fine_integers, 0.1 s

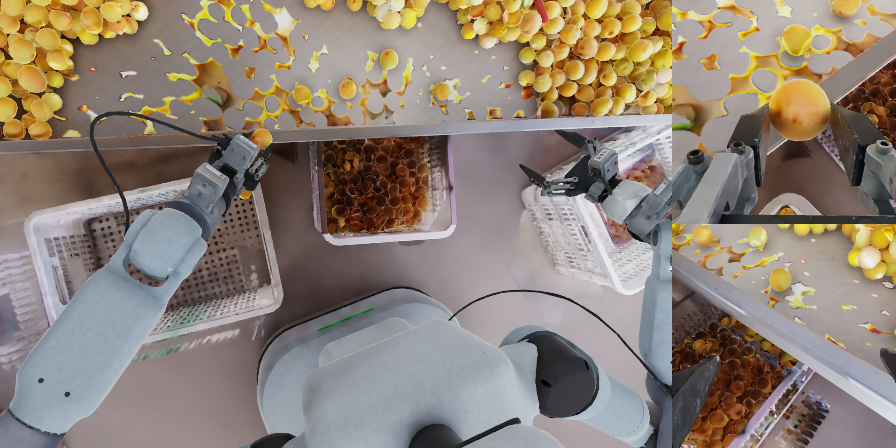R 304 -447 531, 75 30 -59, 39 -92 3, 101. L 494 61 508, 44 -60 -67, -81 -59 0, 36. Camera 348 91 1318, -6 -13 -99, -34 -93 15
30430,-44733,53082,-26084,-5508,-13390,10140,49361,6078,50760,23041,-11649,10163,3649

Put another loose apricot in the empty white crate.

30430,-44733,53082,-26084,-5508,-13390,10140,47405,7640,49068,23012,-11703,10170,3208
